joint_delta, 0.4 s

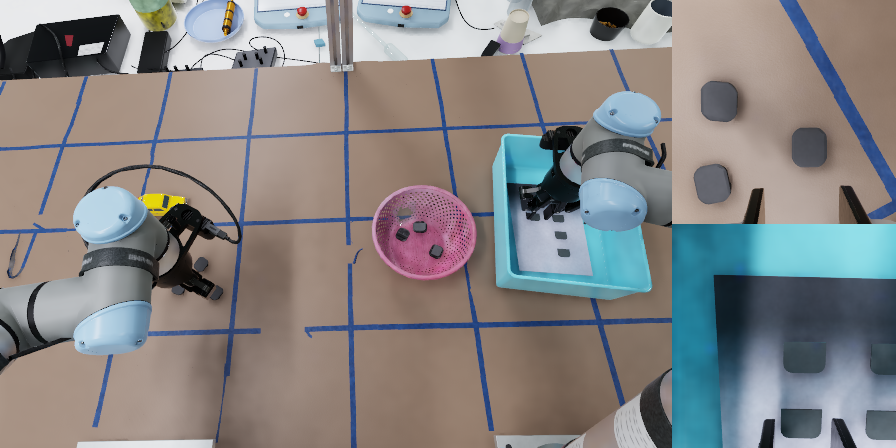R joints 72 -69 115 -136 -90 -13, 537 -409 29, 0 0 -100, -10 -100 0, 34. L joints -83 -89 -136 -46 91 37, 385 290 75, 0 0 -100, -50 -87 0, 42. Camera 167 -10 806, 42 4 -91, -2 -100 -5

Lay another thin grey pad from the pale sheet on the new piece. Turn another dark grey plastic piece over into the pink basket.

R500500500500500500501 L479416483596500476500
